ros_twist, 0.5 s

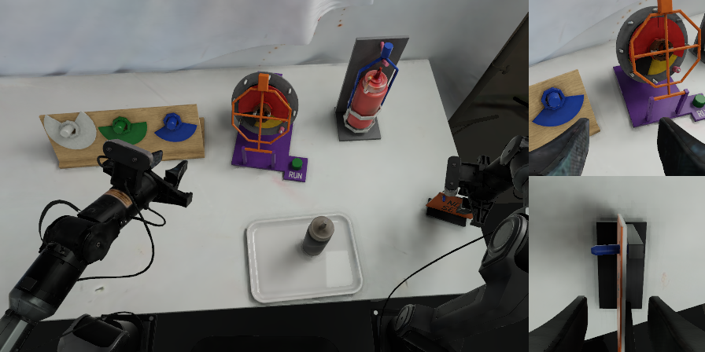R 277 -469 90, -1 1 -100, 94 -34 -1, 40. L 298 166 278, 78 -36 -51, -42 -91 0, 46. Camera -5 -8 871, 42 0 -91, -2 -100 -1

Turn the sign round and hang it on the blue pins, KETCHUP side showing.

right_twist: {linear: {x: 0.000, y: -0.003, z: 0.001}, angular: {x: 0.01, y: 0.01, z: -0.01}}
right_gripper: {position: 0.000}
left_twist: {linear: {x: 0.000, y: 0.000, z: 0.000}, angular: {x: 0.00, y: 0.00, z: 0.00}}
left_gripper: {position: 0.046}
